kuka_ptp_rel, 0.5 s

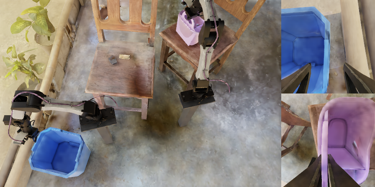R joints -11 117 123 -81 -7 -27, 436 -371 229, 27 7 -96, 30 -95 1, 8. L joints 78 153 93 -24 -27 -72, 12 765 -143, -43 17 -88, 46 88 -6, 54. Camera -469 160 1166, 44 -11 -89, -23 -97 0

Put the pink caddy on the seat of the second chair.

R: PTP_REL {A1 -0.07, A2 -0.09, A3 -0.04, A4 -0.01, A5 -0.05, A6 -0.06}
R: GRIP(0.0)
L: GRIP(54.9)
